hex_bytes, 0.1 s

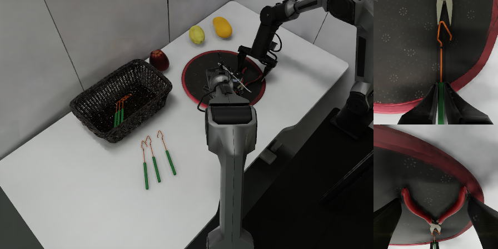R 240 818 761, -19 94 -29, 82 -1 -57, 87. L 132 819 614, 19 94 26, 82 -1 -58, 7. Camera 839, 1 84 55, 100 -1 0

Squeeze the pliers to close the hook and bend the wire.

8008008008008008001E9800800800800800800FFF
